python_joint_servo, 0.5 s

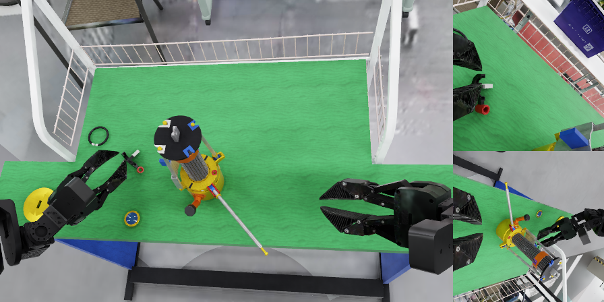R joints -12 -92 48 -105 -26 -40 32, 355 -227 210, 22 84 -50, 86 8 51, 14. L joints -51 68 -100 -118 42 16 35, 474 203 58, 82 -26 -52, -54 -67 -52, 19. Camera 160 -200 874, 38 19 -91, 10 -98 -16
right.servo_j([-0.216, -1.610, 0.846, -1.828, -0.453, -0.705, 0.557])
right.gripper.move(0.014)
left.servo_j([-0.898, 1.180, -1.748, -2.060, 0.729, 0.280, 0.602])
left.gripper.move(0.019)

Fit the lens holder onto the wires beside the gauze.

right.gripper.move(0.015)
left.servo_j([-0.898, 1.158, -1.745, -2.030, 0.732, 0.274, 0.596])
